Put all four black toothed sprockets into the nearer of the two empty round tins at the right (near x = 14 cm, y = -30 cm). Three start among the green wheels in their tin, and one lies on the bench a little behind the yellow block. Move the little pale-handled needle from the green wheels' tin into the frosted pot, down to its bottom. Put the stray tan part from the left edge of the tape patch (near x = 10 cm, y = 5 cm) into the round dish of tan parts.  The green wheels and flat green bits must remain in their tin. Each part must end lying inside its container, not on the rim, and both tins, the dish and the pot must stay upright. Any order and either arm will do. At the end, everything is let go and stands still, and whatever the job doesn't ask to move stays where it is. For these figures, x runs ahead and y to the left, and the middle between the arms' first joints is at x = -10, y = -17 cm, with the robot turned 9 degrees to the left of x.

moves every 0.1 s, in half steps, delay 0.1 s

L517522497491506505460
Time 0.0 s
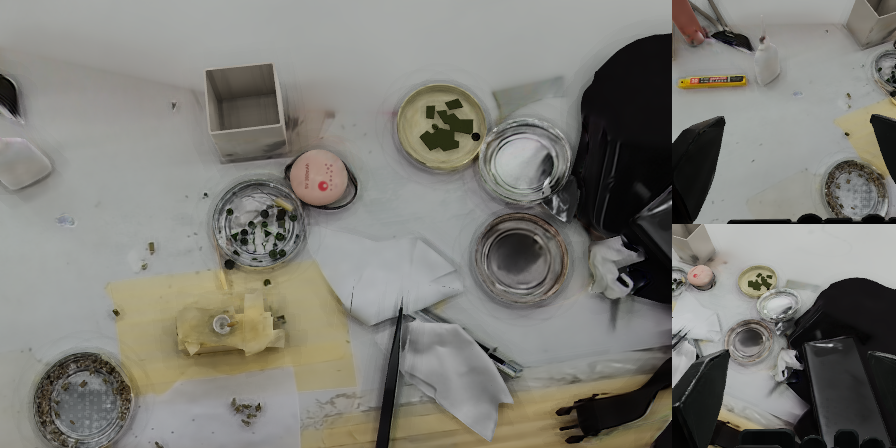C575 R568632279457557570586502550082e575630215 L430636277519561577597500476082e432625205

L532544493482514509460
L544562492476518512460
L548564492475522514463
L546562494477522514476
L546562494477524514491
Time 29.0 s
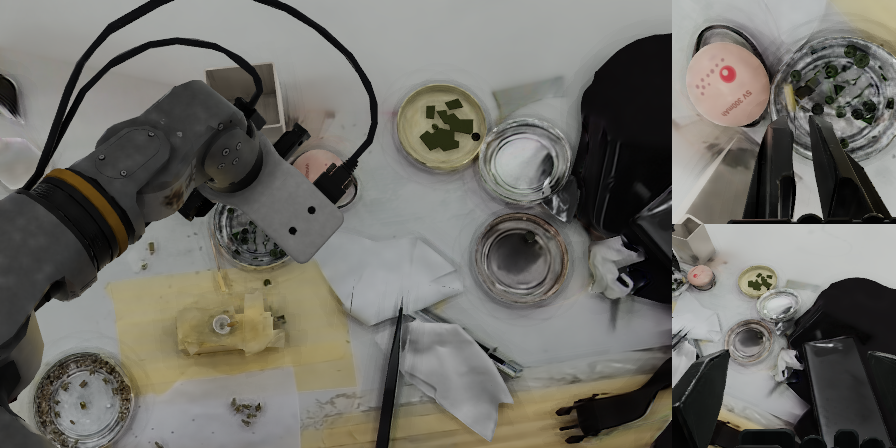C575 R568632279457557570586502550082e575630215 L487673304520598505434517427011e452612266

L504510501
L504508501
L504510501
L502510500
L502510500
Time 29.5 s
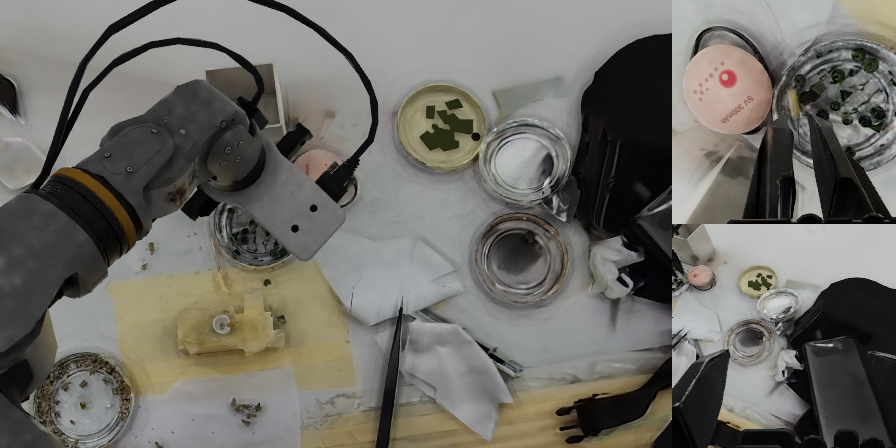C575 R568632279457557570586502550082e575630215 L488674304521598504434517426011e453613267

L500508500
L500508498
L500508498
L502508498
L502508500
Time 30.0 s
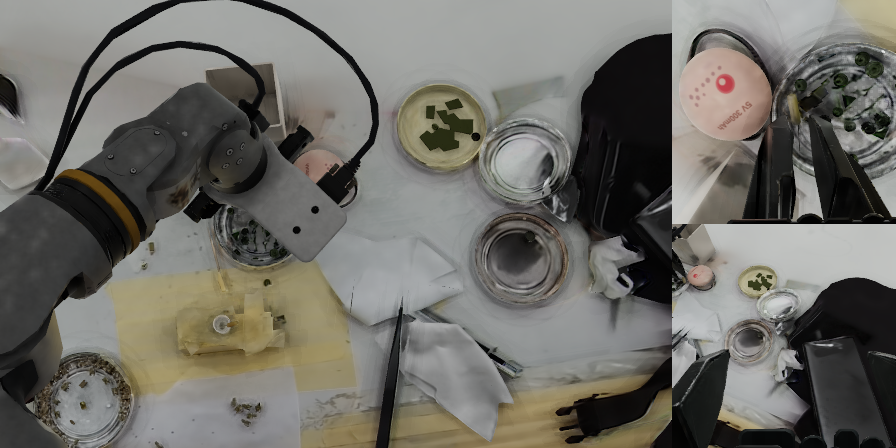C575 R568632279457557570586502550082e575630215 L488675304521598504435517426011e454614267

L500508502
L500506500
L500504500
hold
hold
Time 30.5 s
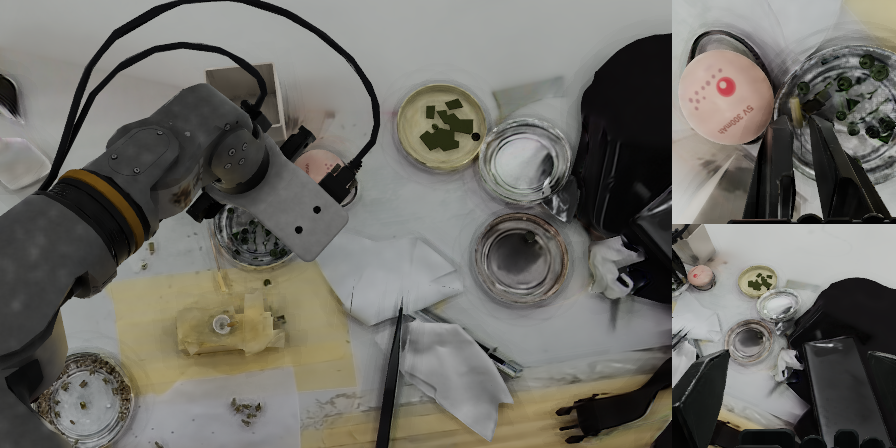C575 R568632279457557570586502550082e575630215 L489676304522598503435517426011e454615267

hold
hold
hold
L500502500500502502490
L500502500500502502490
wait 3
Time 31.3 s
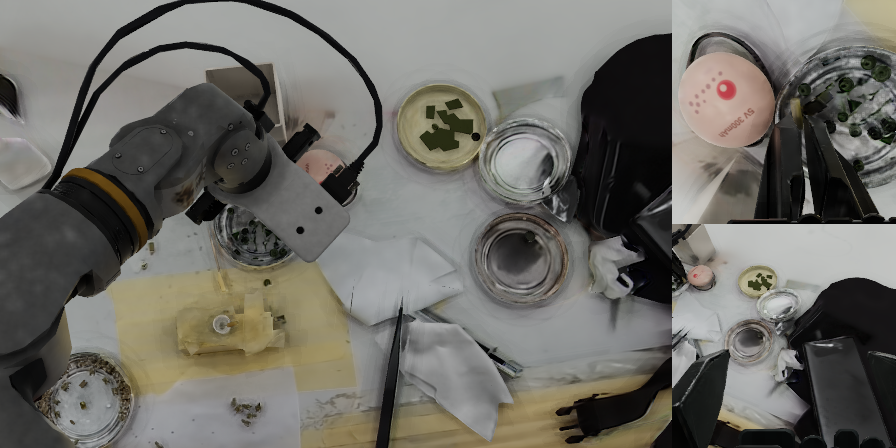C575 R568632279457557570586502550082e575630215 L489676304521598503434517427005e455614267

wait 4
L498494500
L498488500
L500470498502502500497
L502452498506504499497
L510442500514516500497
L514442500522526504497
L512444500527532507497
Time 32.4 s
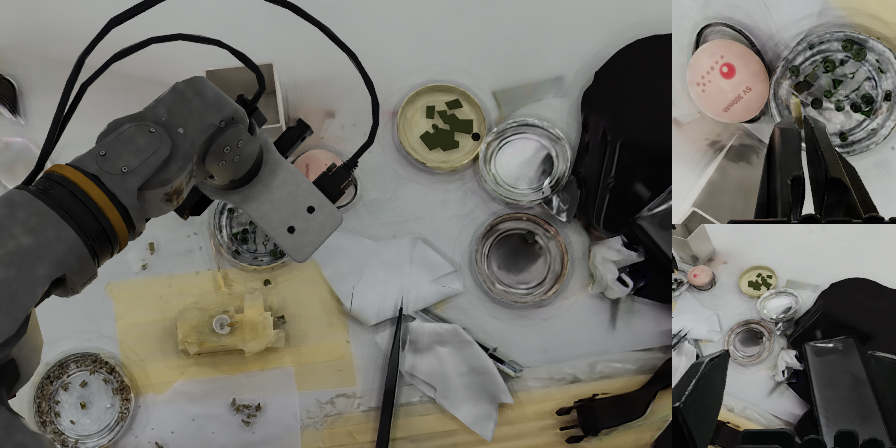C575 R568632279457557570586502550082e575630215 L487670304518598506431517430005e452610267

L510446502529534509497
L505448507527532511497
L506448513526534513497
L499456526526532513497
L496464534526534515497
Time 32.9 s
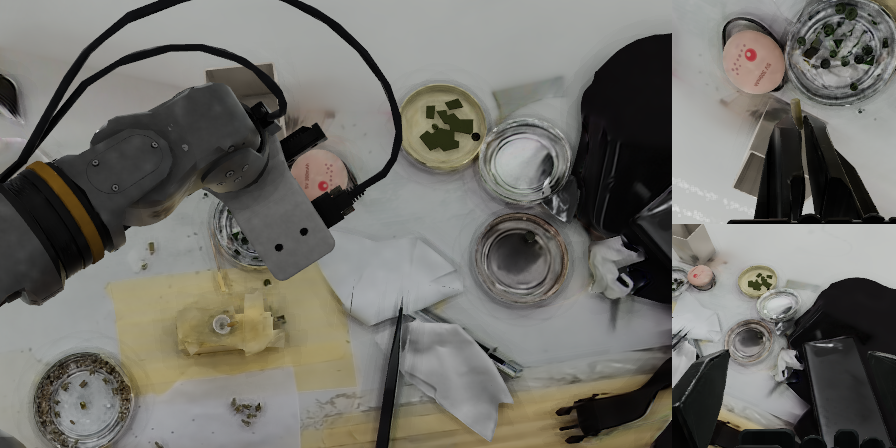C575 R568632279457557570586502550082e575630215 L487660306512597522415521452005e449604266

L491476541526532515497
L485484548527530517497
L487490549525528517497
L488490545522526516497
L492490535518520513497
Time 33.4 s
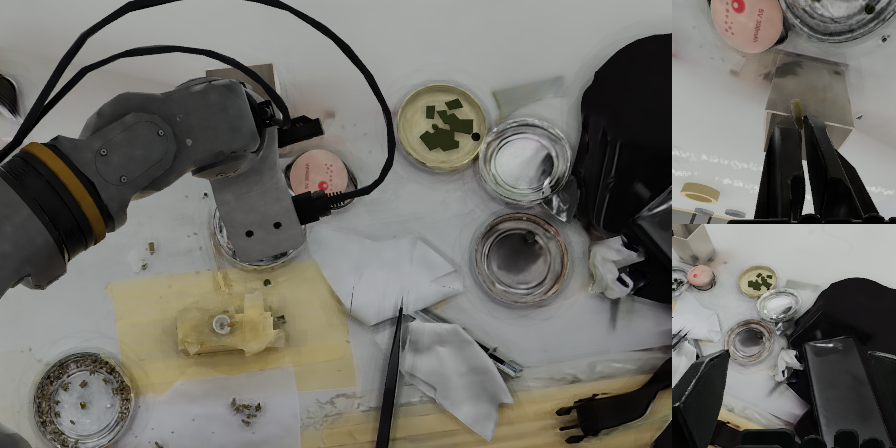C575 R568632279457557570586502550082e575630215 L485658313507593536404516477005e450601267

L491490529513514508497
L495488526509508506497
L495488526508506503497
L496488524508506503497
L494488523508506501497
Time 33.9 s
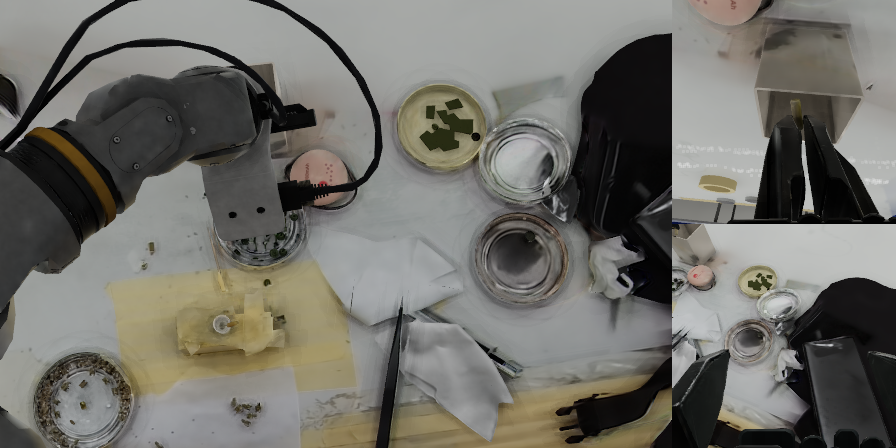C575 R568632279457557570586502550082e575630215 L483658318504591542401510487005e452601268

L496488522508506501497
L499488518506504501497
L500488512
L503488509
L503488507
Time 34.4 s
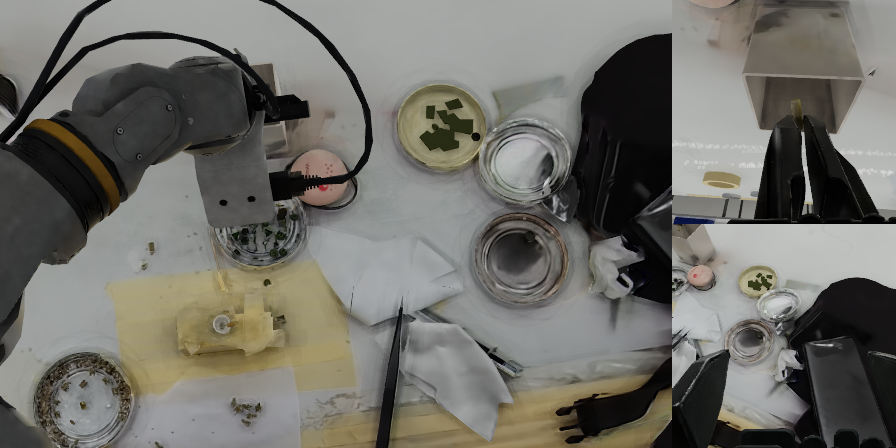C575 R568632279457557570586502550082e575630215 L482658321504590544401509490005e454601268

L503488507
L503488507
L503492505
L502494502
L502496502
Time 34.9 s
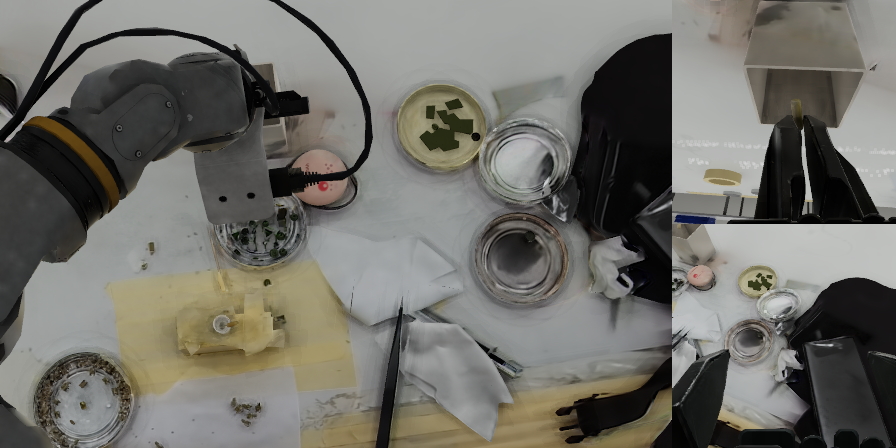C575 R568632279457557570586502550082e575630215 L482657321504589545401509490005e454600268

hold
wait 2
L498504502
L495510503498500502497
L497524506496500501497
L497538504491500503497
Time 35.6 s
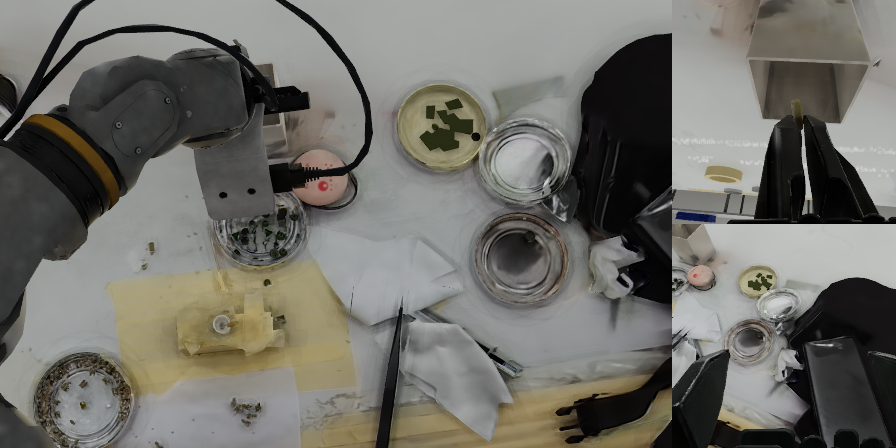C575 R568632279457557570586502550082e575630215 L482657322505589545401510491005e454601269

L493546503491498503497
L491546503491498503497
L491540503494498501497
L492528501
L490524498
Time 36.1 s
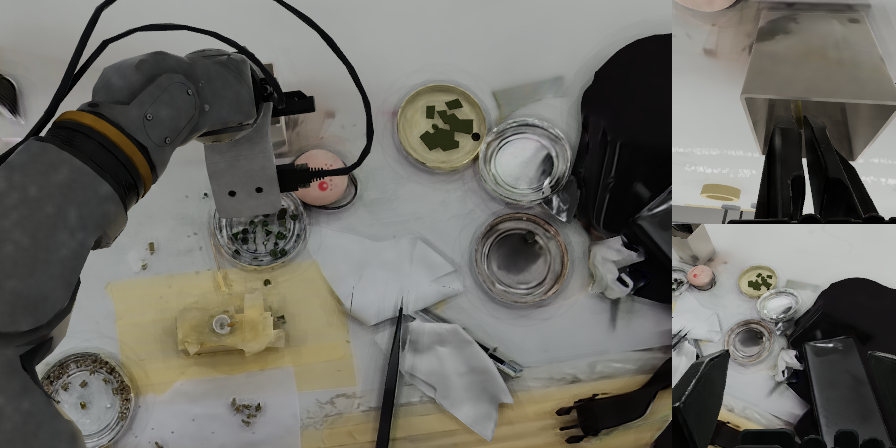C575 R568632279457557570586502550082e575630215 L483664324505591541401510490005e459605270

L494524499
L496528497495500503497
L494526499
L492526499
L492526499
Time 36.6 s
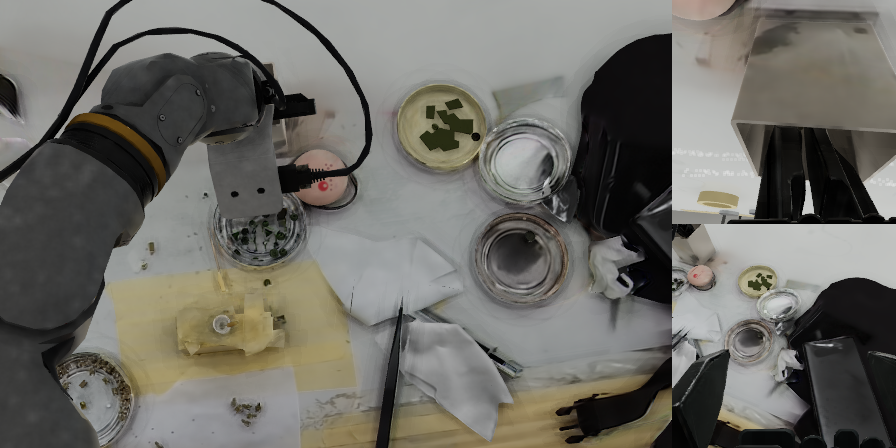C575 R568632279457557570586502550082e575630215 L483668324505591540401510490005e462607271

L492520497
L491514496
L493510495
L493510495
L495510493
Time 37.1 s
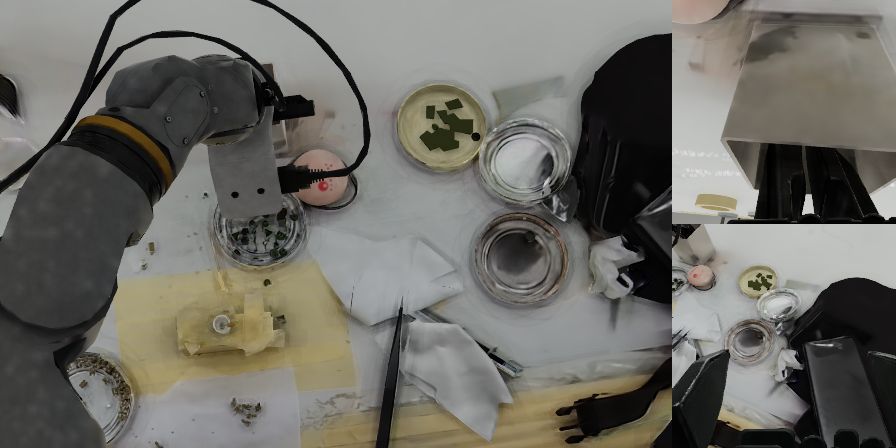C575 R568632279457557570586502550082e575630215 L483669325505591540401510490004e463608271

L495510493
L497508495
L498504498
hold
hold
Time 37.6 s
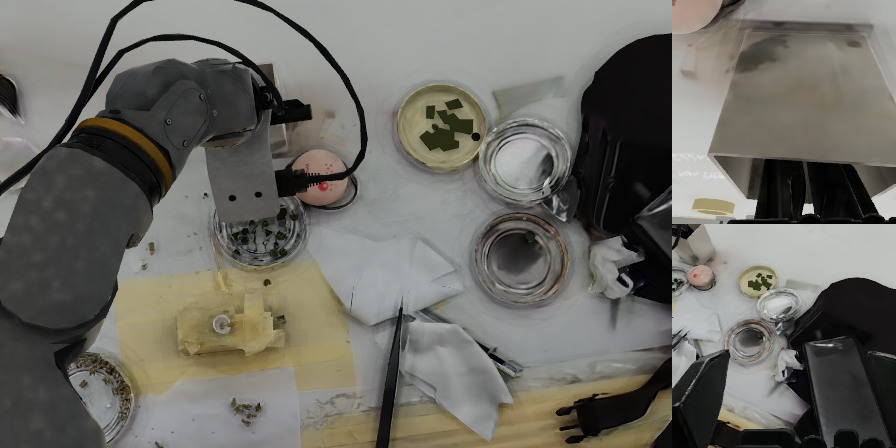C575 R568632279457557570586502550082e575630215 L482671324504592539401508489004e463608271

hold
L500500500498500500514
L500500500498500500507
hold
hold
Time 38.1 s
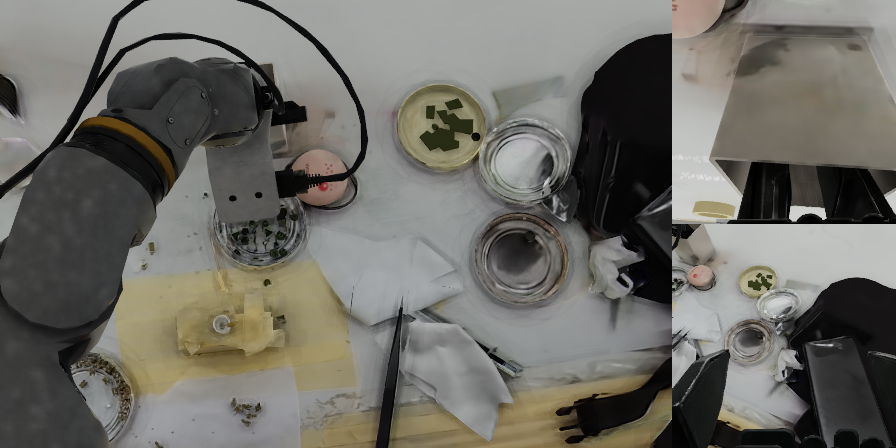C575 R568632279457557570586502550082e575630215 L482671324504592539401508490012e463608271

hold
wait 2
L500488500
L500478500
L504464499502502500500
L509456497
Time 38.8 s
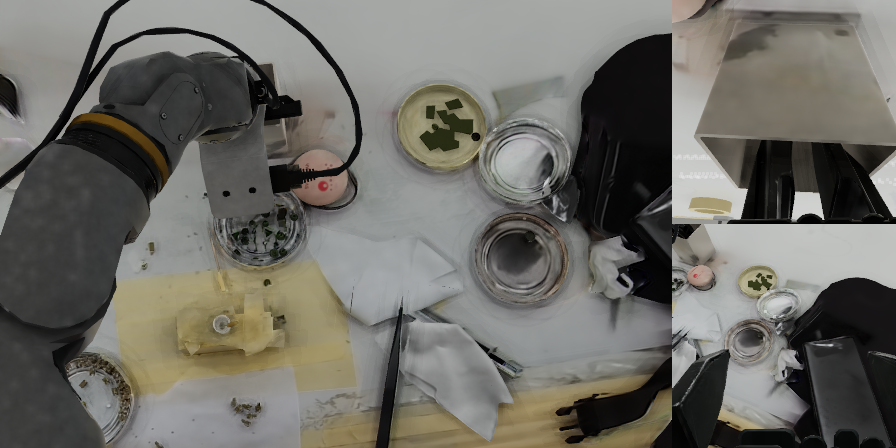C575 R568632279457557570586502550082e575630215 L481669325502592539401507489011e462607271

L513442496505502495500
L511432494509502495500
L517442471502506498500
L525458450492510501500
L528486432479514502500
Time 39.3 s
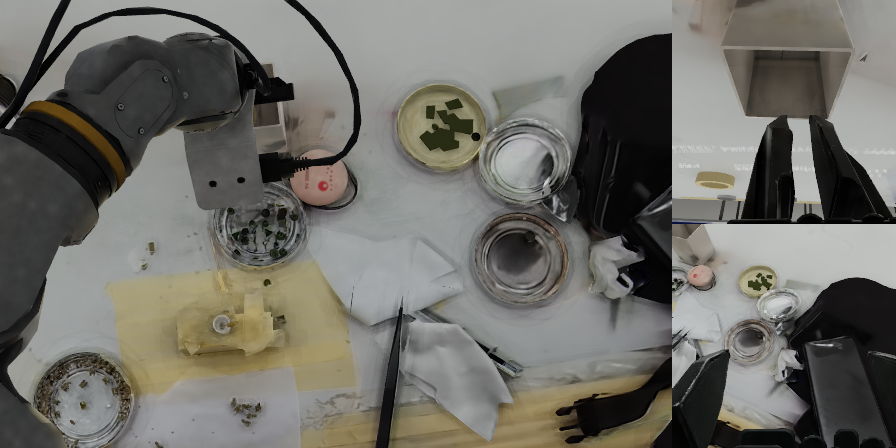C575 R568632279457557570586502550082e575630215 L480657323501591542401506490011e456600269

L525504425473516503500
L524520423469518503500
L519526424467518504500
L515518450477512502500
L512526457480512500500
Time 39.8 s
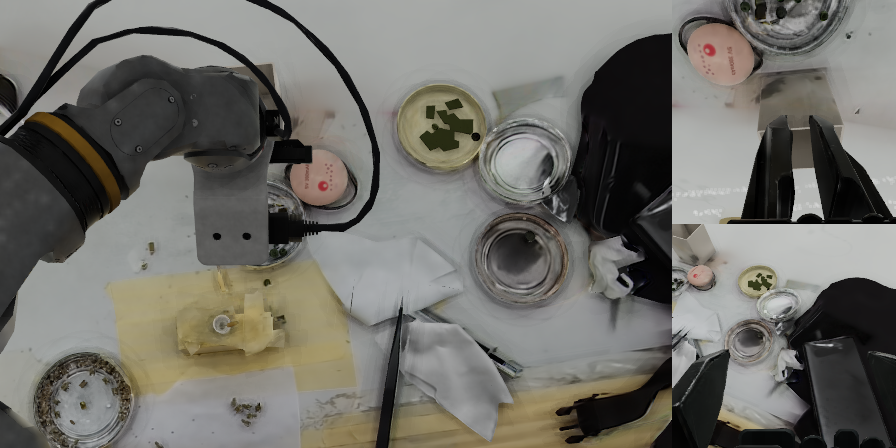C575 R568632279457557570586502550082e575630215 L483658308501597524400501500011e454598268

L511532459480512500500
L511536459478512500500
L508522475486506500500
L504520489490502498500
L505522493492502499500
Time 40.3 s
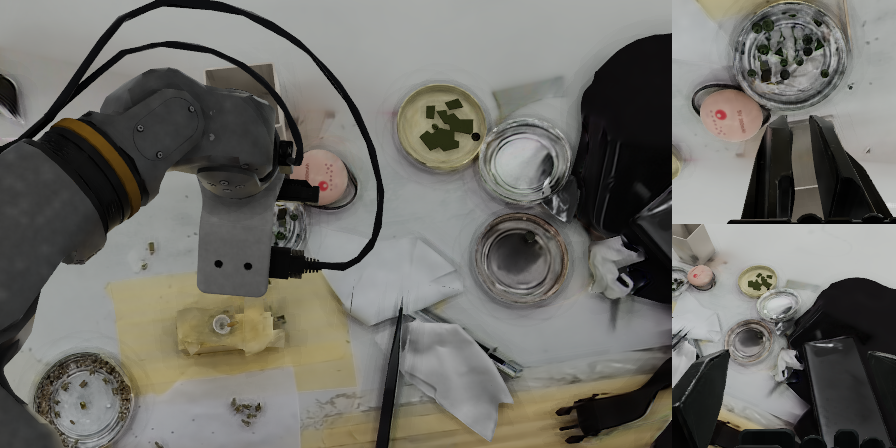C575 R568632279457557570586502550082e575630215 L484664302500599512400499508011e456601269

L505524495494502499500e506526503
L500522498e504524501
L504516501498502498500
L504514503
L504516501496502499500
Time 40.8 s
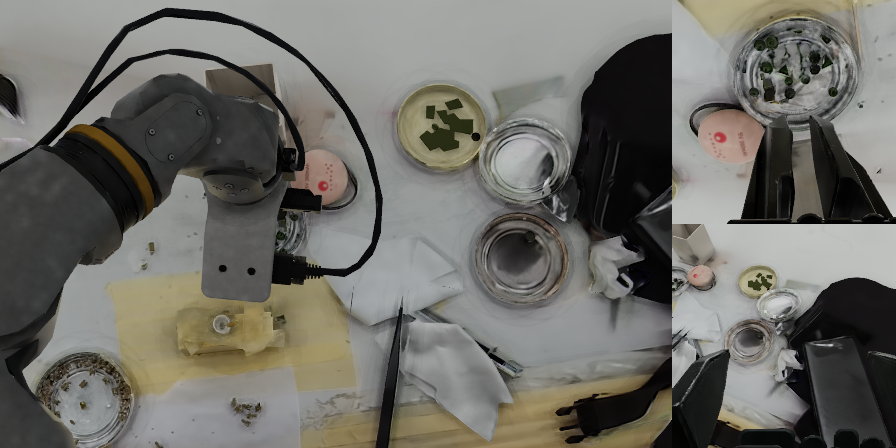C575 R568632279457557570586502550082e575630215 L485668301500600509400499509011e457604270

L502514498
L502510498
L498506498
L500504498
L503504496
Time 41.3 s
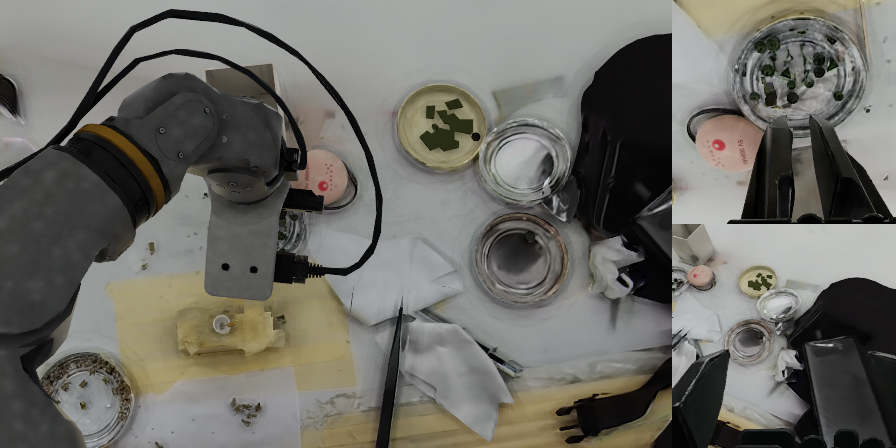C575 R568632279457557570586502550082e575630215 L485670301500600508400499509011e459606270

L503504496
L503502496
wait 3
L502508498
L501514496
L500516498
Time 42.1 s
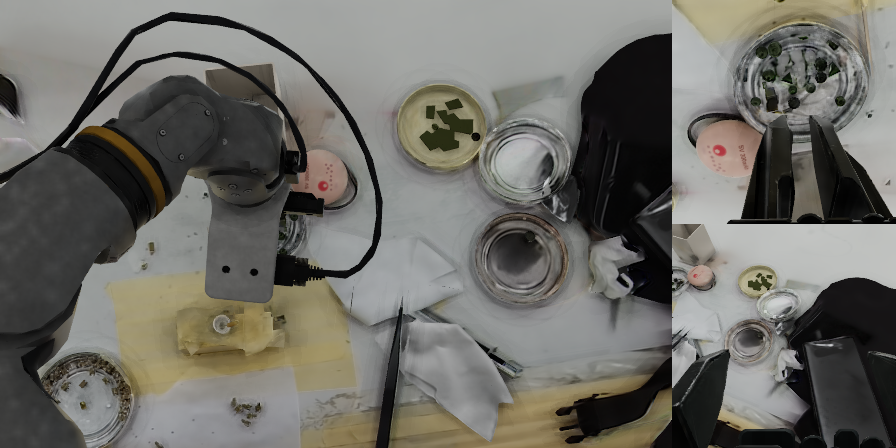C575 R568632279457557570586502550082e575630215 L485672300500600507400500509011e459606270

L500514502
L497512504
L495510503
L495508503
L497508504
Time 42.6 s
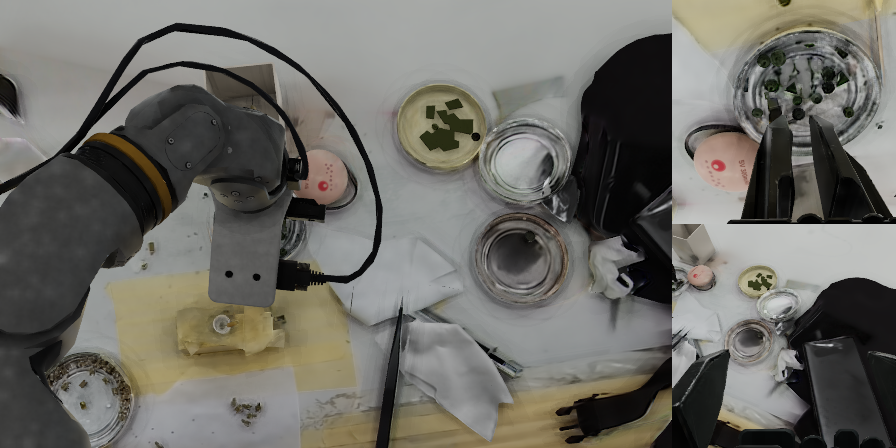C575 R568632279457557570586502550082e575630215 L486674300501600507400500510011e459608270

L495508503
L493508503
L496508501
L496506501
L496506501
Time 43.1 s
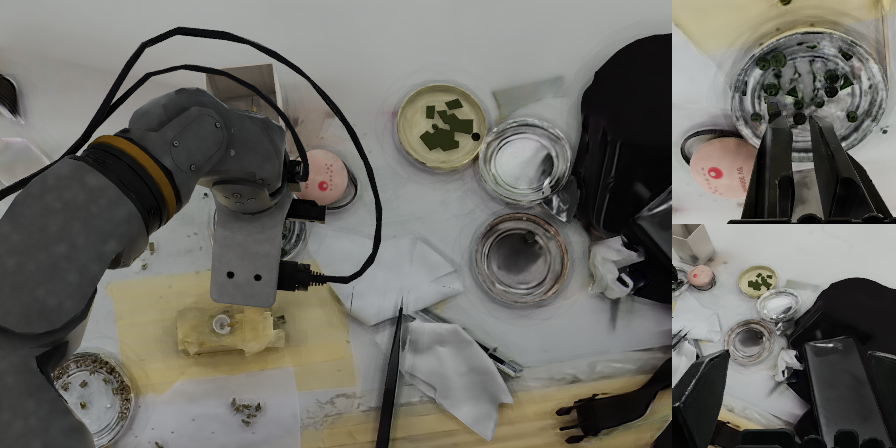C575 R568632279457557570586502550082e575630215 L486676301501600507400501510011e460609270

L496506501
L495506503
L495506503
L495504503
L496504501
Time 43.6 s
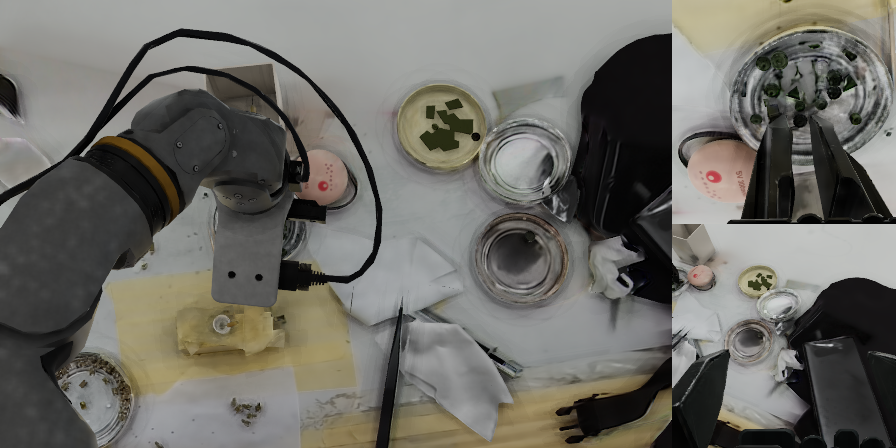C575 R568632279457557570586502550082e575630215 L486676301501600507400501510011e461609270

L496504499
L496502499
L496502499
L496502499
L496502499
L496502499
hold
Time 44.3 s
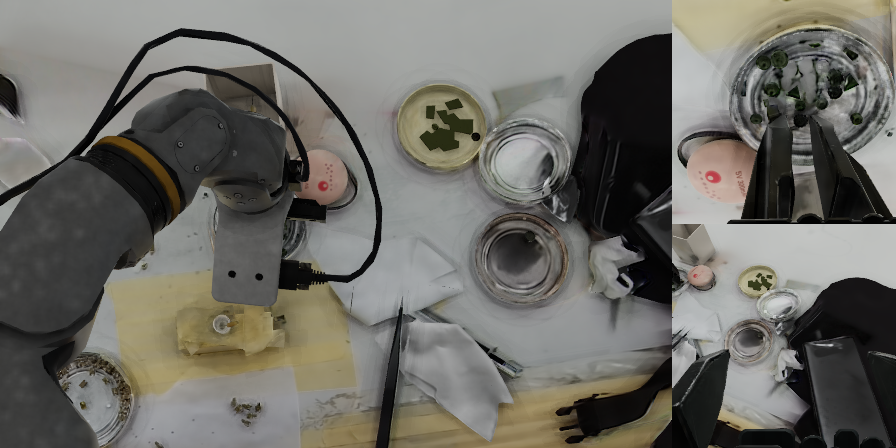C575 R568632279457557570586502550082e575630215 L486677301502600507400501510011e461609270

hold
L498502500500500500489
L498502500500500500489
L498500500500500500495
L498500500500500500495
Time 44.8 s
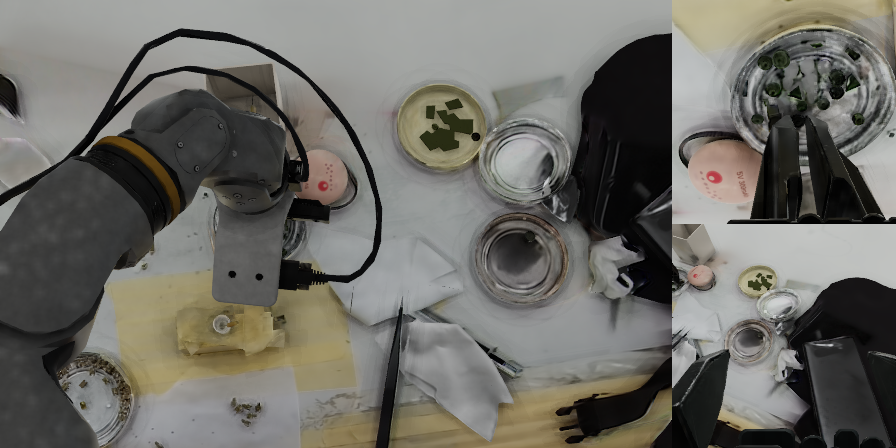C575 R568632279457557570586502550082e575630215 L486677301502600507400501510007e460609270

L498500500500500500495
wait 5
L502474498500502498495
L506446499503502496495
L536436494505504493495
L570442492507506485495
L587464489507506485495
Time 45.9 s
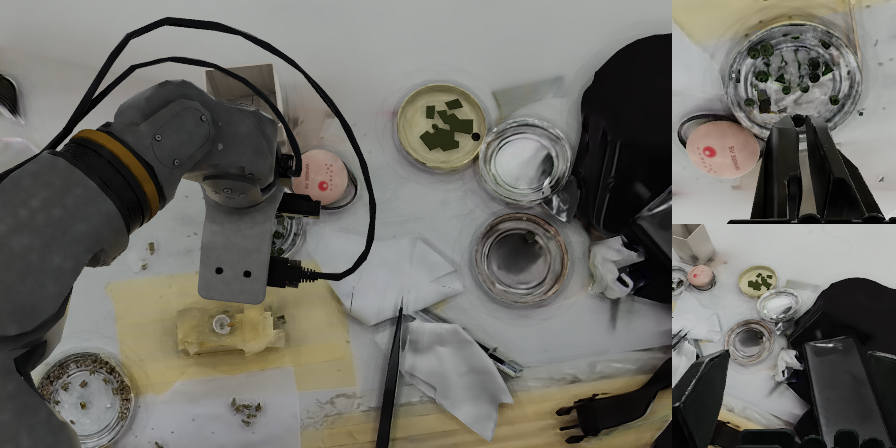C575 R568632279457557570586502550082e575630215 L485670300500600509401499511007e458606270

L589474489509506485495
L593482488509506485495
L593484490509506485495
L593486490509506485495
L591486490509504485495
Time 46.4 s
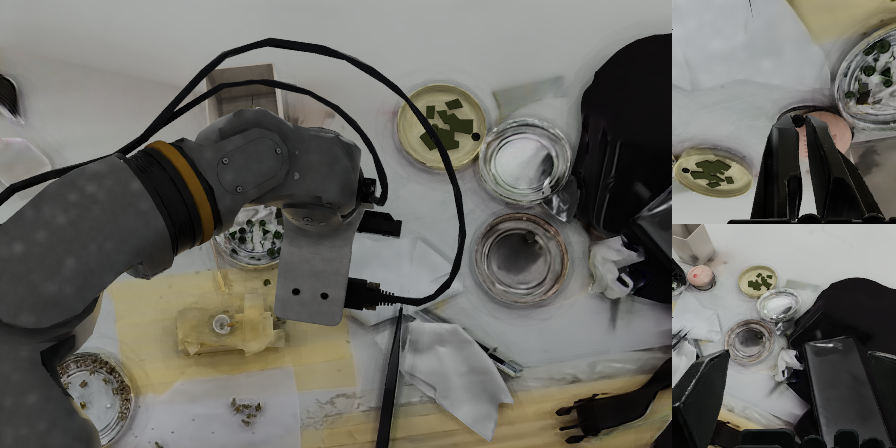C575 R568632279457557570586502550082e575630215 L502668297508599514401505516007e463606271

L590486487509504485495
L588488487508504487495e540518501
L588490487508504487495e545520500
L587488491510504488495
L586488495512504488495
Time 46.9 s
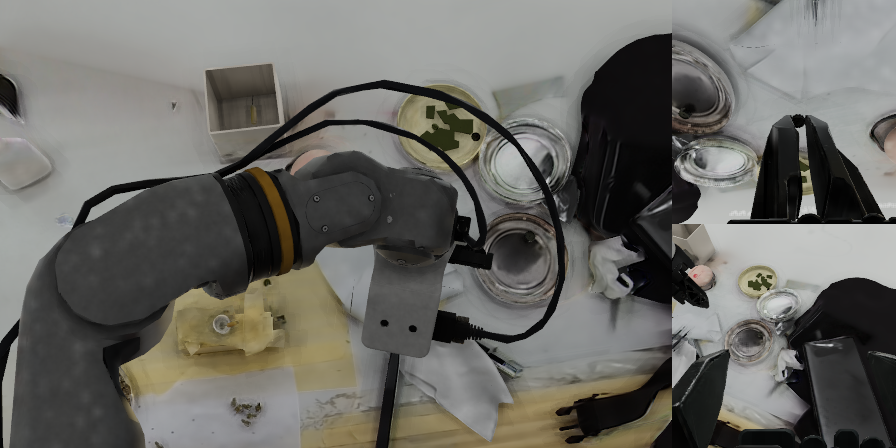C575 R568632279457557570586502550082e575630215 L520668293515597518403511522007e472610272

L582490496510502488495
L555490502508500489495
L548496502506500491495
L549502498506502491495
L551506497506502491495
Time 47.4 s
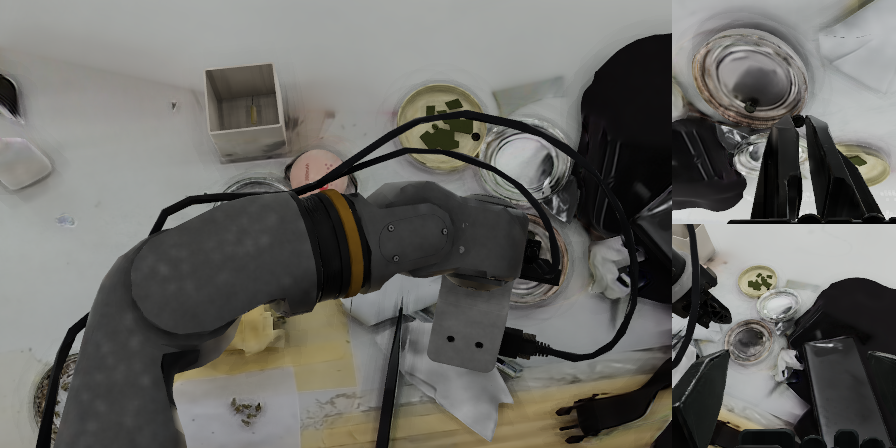C575 R568632279457557570586502550082e575630215 L532668291520595522404515524007e480611271

L531504499505500495495
L522508502
L520512500
L520514500503500494495
L516512499
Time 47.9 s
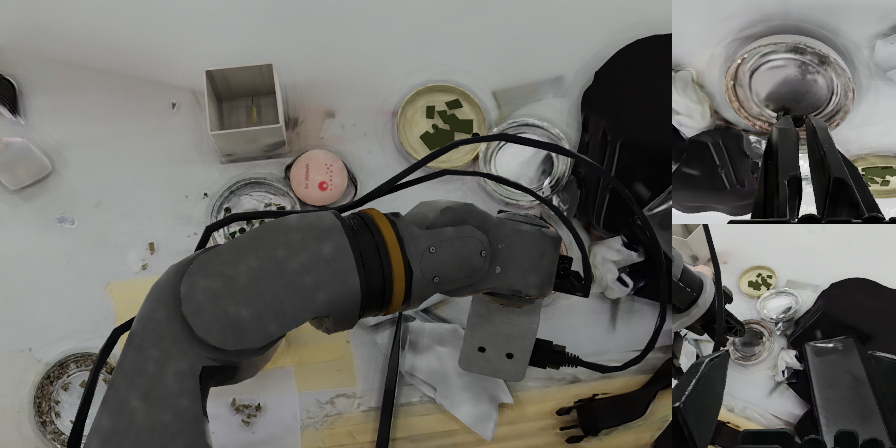C575 R568632279457557570586502550082e575630215 L539671290523594525405516526007e486614269

L514510500
L516508501
L518508499
L514508498
L510504500
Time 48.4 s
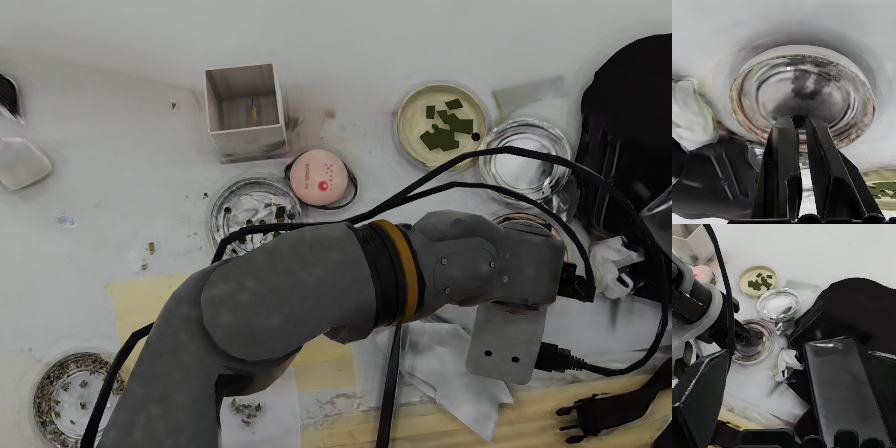C575 R568632279457557570586502550082e575630215 L541674290524594526405517525007e488615268

L508500499
L509496497
L509496495
L511496496
L509496497
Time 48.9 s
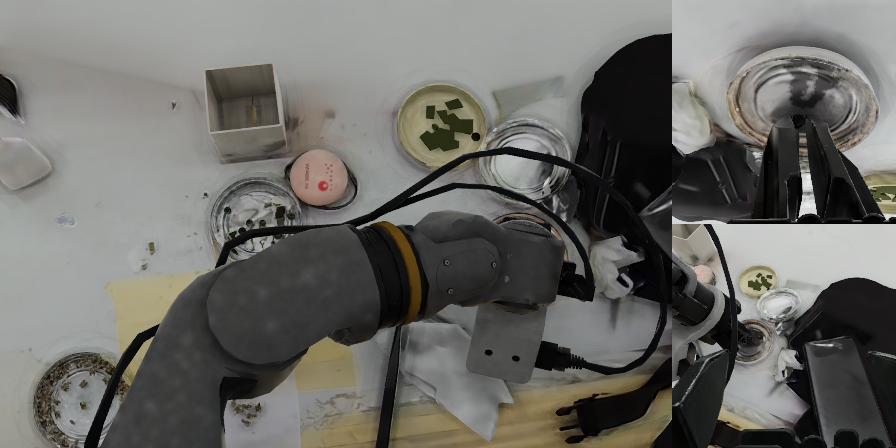C575 R568632279457557570586502550082e575630215 L541675291524594526405517525007e489616267

L509496497
L506496499
hold
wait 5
L500500500500502500514
L500500500500502500507
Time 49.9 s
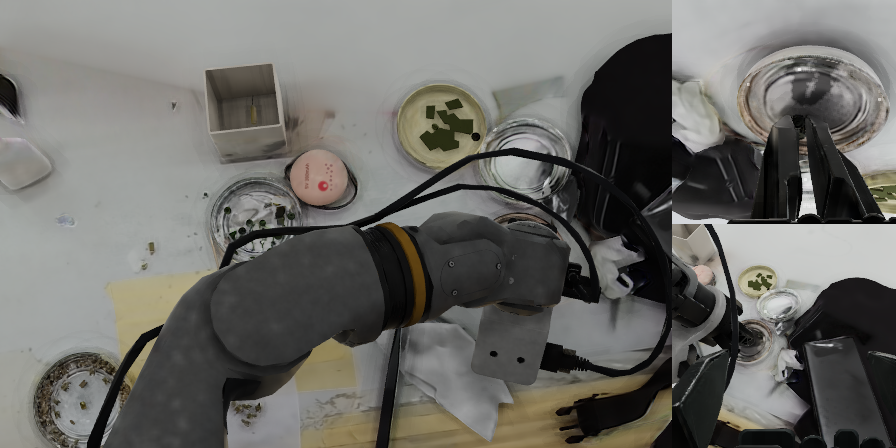C575 R568632279457557570586502550082e575630215 L542675290525593526405518526008e490616267

hold
hold
hold
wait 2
L492474501498496502500
L486448500494492501500
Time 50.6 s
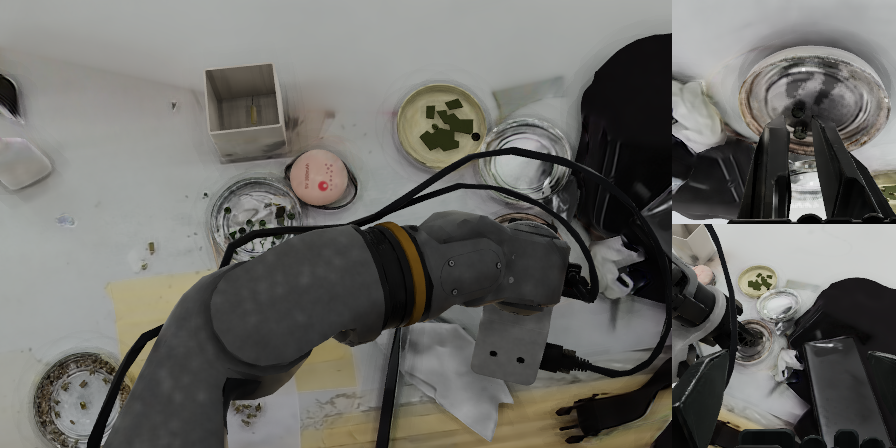C575 R568632279457557570586502550082e575630215 L542674291525593526405518526013e489615267

L464446496488488500500
L449460489482484499500
L435478489482484501500
L435486489482484501500
L433492488481484503500
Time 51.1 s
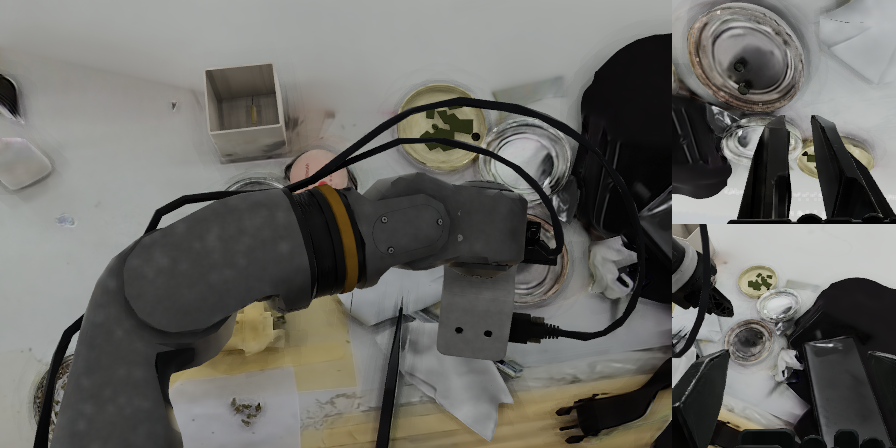C575 R568632279457557570586502550082e575630215 L530666293518596523402516513013e478611271

L431494490483482503500
L428494491483482503500
L430494492483482503500
L430492492483484503500
L430492492483484503500
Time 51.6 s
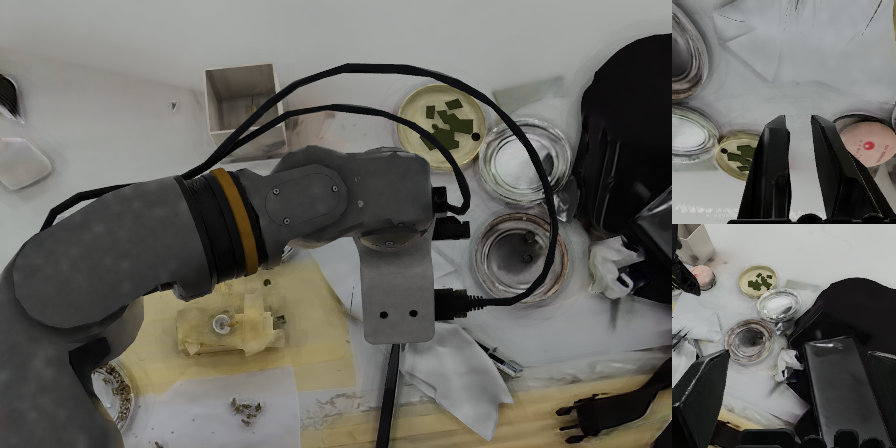C575 R568632279457557570586502550082e575630215 L512665294511598515401512495013e465610271

L428492493485482503500
L430494494485482503500
L428494493485482503500
L430494496485482503500
L456496494490488500500
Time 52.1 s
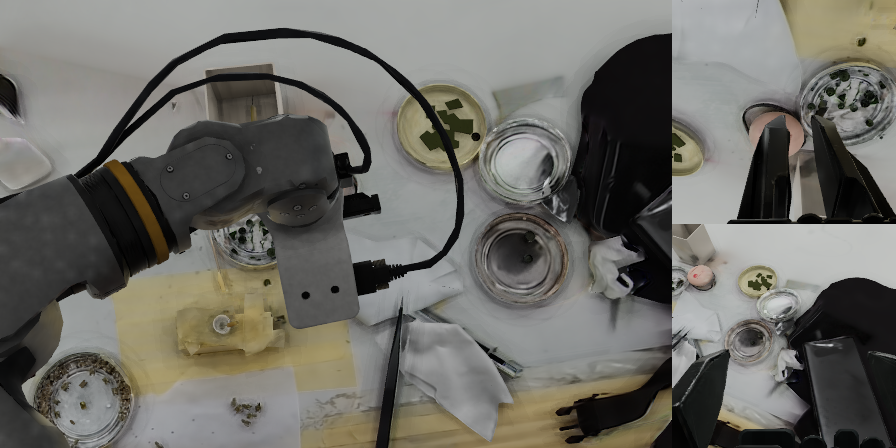C575 R568632279457557570586502550082e575630215 L496663295505600508402506480013e455608269

L462502495490490500500
L460506499491488503500
L455506500491486503500
L470506499493490503500
L482514497496494501500
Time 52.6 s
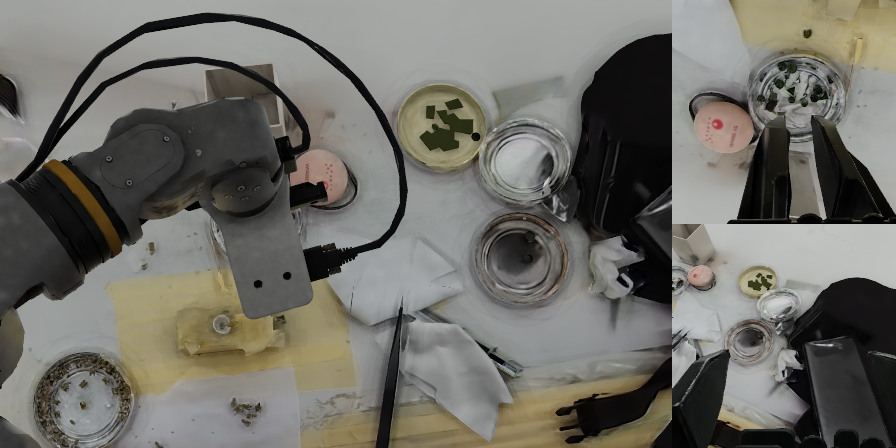C575 R568632279457557570586502550082e575630215 L485664295501600502404502471013e450607266

L491522496e502498500
L492524497496496499500e502500502
L490520500
L496518499
L496518497498496500500
